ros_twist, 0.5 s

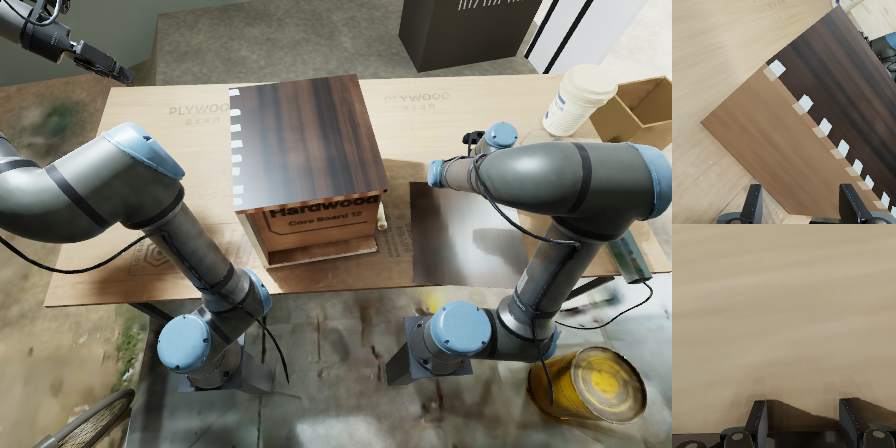R 536 -494 12, 25 -3 -97, -10 -99 0, 49. L 521 405 481, 1 -73 -68, -57 -57 59, 53. Camera -162 -15 1014, 48 -3 -88, -6 -100 0

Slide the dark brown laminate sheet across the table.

right_twist: {linear: {x: -0.025, y: 0.003, z: 0.000}, angular: {x: 0.00, y: 0.00, z: 0.00}}
right_gripper: {position: 0.049}
left_twist: {linear: {x: 0.000, y: 0.000, z: 0.000}, angular: {x: 0.00, y: 0.00, z: 0.00}}
left_gripper: {position: 0.053}
